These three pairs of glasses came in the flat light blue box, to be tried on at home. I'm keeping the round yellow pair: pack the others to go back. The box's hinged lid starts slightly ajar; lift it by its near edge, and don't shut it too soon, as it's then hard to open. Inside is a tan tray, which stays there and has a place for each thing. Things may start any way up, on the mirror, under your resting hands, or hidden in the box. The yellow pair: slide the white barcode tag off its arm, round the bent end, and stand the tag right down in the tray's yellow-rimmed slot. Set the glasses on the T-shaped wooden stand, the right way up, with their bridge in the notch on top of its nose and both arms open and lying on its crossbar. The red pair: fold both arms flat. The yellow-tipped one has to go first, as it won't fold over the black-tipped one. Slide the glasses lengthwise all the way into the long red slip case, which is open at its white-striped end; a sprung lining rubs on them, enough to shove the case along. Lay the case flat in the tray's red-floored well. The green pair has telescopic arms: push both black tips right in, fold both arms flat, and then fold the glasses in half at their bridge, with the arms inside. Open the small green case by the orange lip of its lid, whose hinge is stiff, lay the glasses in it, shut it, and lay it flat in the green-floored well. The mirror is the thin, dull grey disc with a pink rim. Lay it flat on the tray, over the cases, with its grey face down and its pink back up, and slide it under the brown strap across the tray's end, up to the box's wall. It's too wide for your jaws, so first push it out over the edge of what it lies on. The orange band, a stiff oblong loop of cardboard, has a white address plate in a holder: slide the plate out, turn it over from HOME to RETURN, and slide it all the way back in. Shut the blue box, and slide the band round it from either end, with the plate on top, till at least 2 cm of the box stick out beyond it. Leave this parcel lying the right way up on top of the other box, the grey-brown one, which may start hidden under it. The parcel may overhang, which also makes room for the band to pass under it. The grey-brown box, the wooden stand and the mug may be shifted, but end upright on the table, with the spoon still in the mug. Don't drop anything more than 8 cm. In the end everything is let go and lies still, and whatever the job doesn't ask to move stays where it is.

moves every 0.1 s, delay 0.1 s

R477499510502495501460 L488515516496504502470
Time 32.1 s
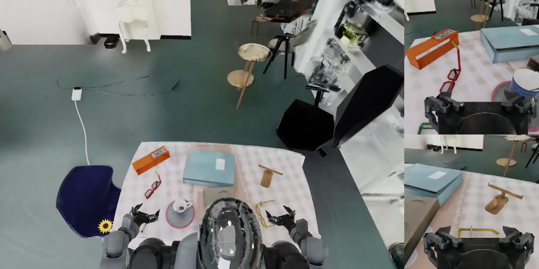C551 R595787353479557580597500526102e591747208 L435788356527560576595498468102e424737210

R454498521503490502460 L475531533491509505470
R442499526504488503460e528513522 L467537541490510506462e418502565
R443501526504488503460e529514525 L467539539489509505479e425488567
R442506524504487503460 L468537534489508505488
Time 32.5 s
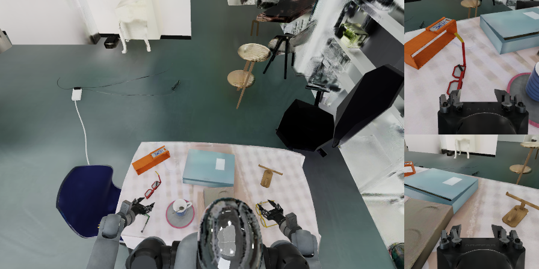C551 R579787361468553579593501537055e597751214 L427799369532570565590500456063e402739229

R444509526504488502460 L470533531491508505500
R444511525504489503466 L478524521493505503500e467479544
R445512525504488503480 L485515513496502502500e476477530
R445514525503488503494e514522544 L492509505
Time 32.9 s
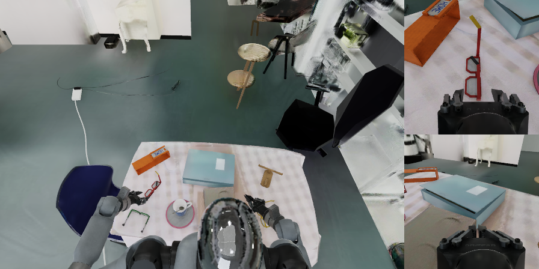C551 R556790372453547575585501553003e604761227 L418810381533578553585499448056e385733250

R446515525503489503500e510522546 L497504500
R446518523504489502500
R447520524504489502500 Le491483506
R452520521503490502500 Le489479508
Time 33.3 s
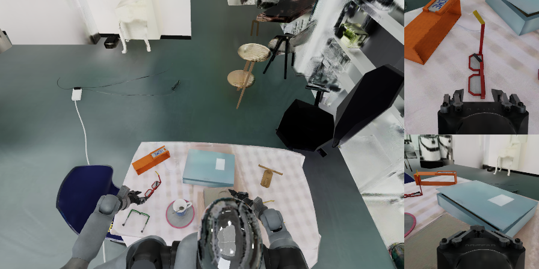C551 R535796382440541569575500566000e607770245 L417811381533578553585499448056e382730253

R459520519502491502500 L498501499
R471516513501494502500
R483511509501496501500
R491506503 Le494488506
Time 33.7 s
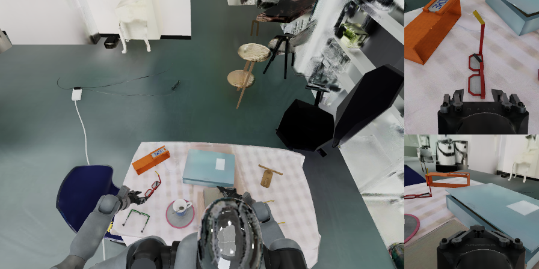C551 R520803389432537563568500573000e603776257 L417811381533579552585500448056e380725255

R497502501 Le494488506
hold
hold
hold
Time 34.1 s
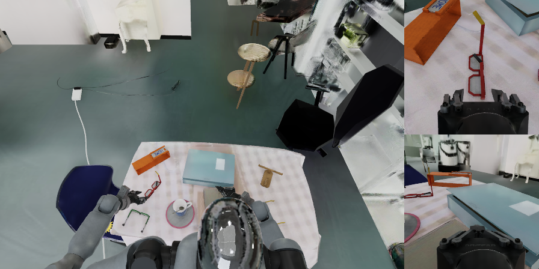C551 R519804389431537562567500574000e603776259 L417811381533579552585500447056e378722256

hold
R500502509 L502505504
R501504517 L505510508
R503505522500501500500 L506512510e492490521
R502506521 L505513510e491487523
R501485515 L503513508
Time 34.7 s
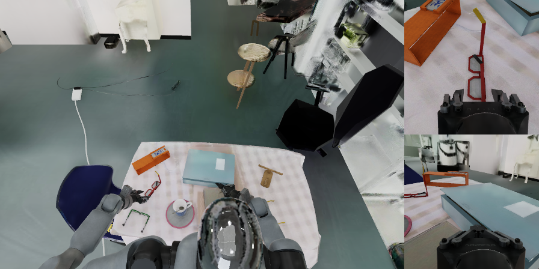C551 R520805396431537563567500574000e602777264 L419815384533578553585499448056e377720261

R502463511 L503512506
R503448515 L502507505
R504448519 L501503503e496491511
R504450524 L501500502500500500460e495488510
